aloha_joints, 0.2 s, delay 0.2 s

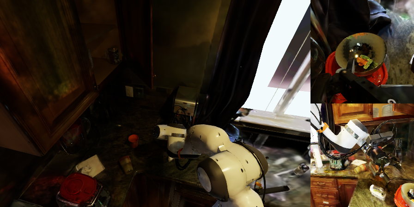R joints 5 -5 -12 -136 -71 118 -49, 481 -244 206, 4 -84 -55, -100 1 -9, 88. Camera -63 316 1062, 70 -35 -62, -45 -89 0
[0.092, -0.080, -0.213, -2.373, -1.248, 2.060, -0.847, 1.00]

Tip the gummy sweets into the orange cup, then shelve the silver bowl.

[0.072, -0.110, -0.231, -2.395, -1.295, 2.085, -0.843, 1.00]
